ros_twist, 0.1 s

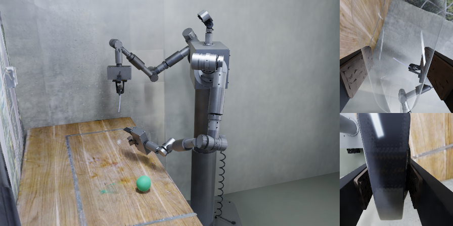R 555 -202 304, 1 0 -100, 100 -1 1, 31. L 484 100 133, 67 -74 4, 24 27 93, 59. Base. Camera 295 1855 899, -3 -94 -34, -100 3 0

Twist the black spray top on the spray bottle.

right_twist: {linear: {x: 0.000, y: 0.000, z: 0.000}, angular: {x: 0.00, y: 0.00, z: 0.00}}
right_gripper: {position: 0.020}
left_twist: {linear: {x: 0.002, y: -0.011, z: -0.002}, angular: {x: 1.21, y: -1.18, z: 0.00}}
left_gripper: {position: 0.048}
cmd_vel: {linear: {x: 0.000, y: 0.000}, angular: {z: 0.00}}
